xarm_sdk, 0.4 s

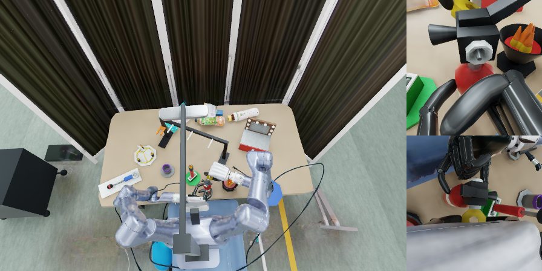R 278 -85 144, -5 48 -88, 37 82 43, 33, tips -11 91 131, -25 113 151, -27 73 96, -43 81 86, -57 79 69. L 242 -63 72, 69 -53 -50, -61 -79 0, 44, tips 22 83 128, 44 117 146, 37 72 85, 53 78 76, 67 77 62. Camera -114 -38 1331, 48 -2 -88, -6 -100 -1
right.set_servo_cartesian([277.5, -85.4, 143.7, 153.9, -13.0, 161.8])
right.set_gripper_position(272)
right.move_thumb(-11.5, 91.2, 131.2)
right.move_index(-24.6, 113.3, 150.6)
right.move_middle(-26.9, 72.6, 96.4)
right.move_ring(-43.3, 80.8, 86.2)
right.move_little(-56.7, 79.1, 69.4)
left.set_servo_cartesian([241.8, -63.1, 72.3, 179.5, -60.3, -37.0])
left.set_gripper_position(378)
left.move_thumb(22.1, 82.5, 128.4)
left.move_index(44.2, 117.2, 145.8)
left.move_middle(37.2, 72.0, 85.5)
left.move_ring(53.0, 78.3, 76.3)
left.move_little(66.9, 76.9, 62.3)

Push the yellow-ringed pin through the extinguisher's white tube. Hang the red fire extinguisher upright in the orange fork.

right.set_servo_cartesian([271.2, -82.3, 144.1, 153.9, -13.9, 162.5])
right.set_gripper_position(434)
right.move_thumb(-12.1, 89.4, 133.6)
right.move_index(-24.9, 120.4, 152.4)
left.set_servo_cartesian([245.3, -63.9, 71.3, 179.9, -60.0, -36.9])
left.set_gripper_position(0)
left.move_thumb(22.3, 82.1, 129.0)
left.move_index(44.2, 117.0, 145.8)
